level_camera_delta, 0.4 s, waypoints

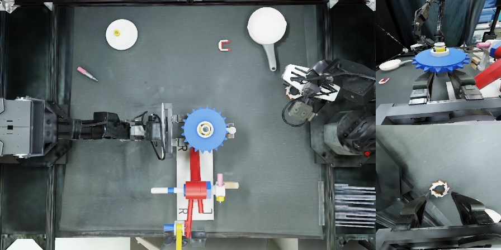R 329 807 163, 0 100 0, -90 0 44, 60. L 31 727 28, 100 0 0, 0 0 -100, 28. Camera 832, -1 100 6, 100 1 0

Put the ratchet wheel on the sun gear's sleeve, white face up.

R499512499500499500501 L500500500500500500472
